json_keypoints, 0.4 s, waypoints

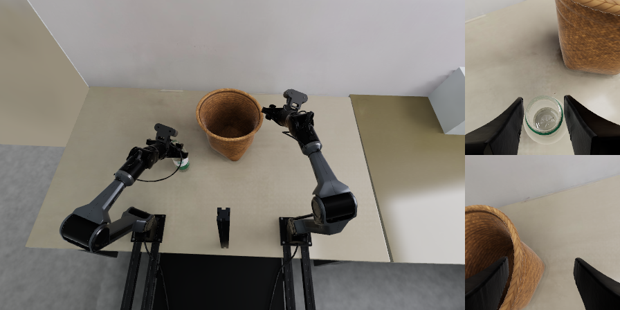R 386 -198 294, 69 16 -70, -11 -94 -31, 66. L 285 194 206, 66 -24 -71, -34 -94 0, 41. Camera -197 -28 1050, 47 0 -89, 3 -100 2
{"right": {"points": [302.6, -216.9, 378.3, 390.2, -157.5, 307.3, 381.0, -238.6, 280.2]}, "left": {"points": [205.8, 223.6, 291.0, 274.3, 165.4, 205.7, 295.4, 223.1, 205.4]}}

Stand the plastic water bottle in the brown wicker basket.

{"right": {"points": [302.6, -216.8, 378.6, 390.3, -157.8, 307.5, 381.1, -238.3, 280.6]}, "left": {"points": [207.8, 222.1, 287.4, 279.0, 174.0, 201.1, 293.3, 212.8, 201.2]}}
